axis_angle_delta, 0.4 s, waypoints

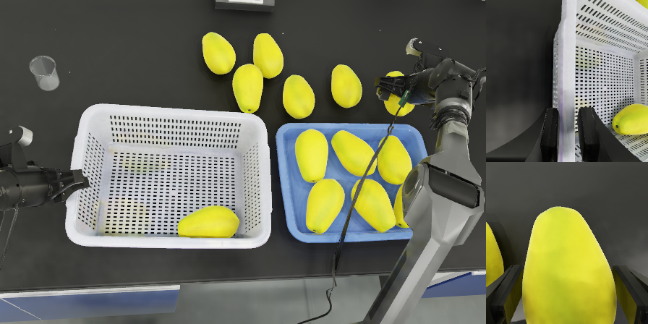R 537 -508 63, 46 -7 -89, -19 -98 -2, 66. L 302 150 105, 39 -54 -75, -3 -82 57, 15. Camera -3 -1 859, 42 -17 -89, -6 -99 16

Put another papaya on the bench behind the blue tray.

right position: 1.5 -1.4 -2.0; rotation: -0.68 -0.70 -0.21 2.5; gripper: 4.8
left position: -0.2 0.1 -0.4; rotation: 0.60 0.74 -0.30 1.0; gripper: 0.0
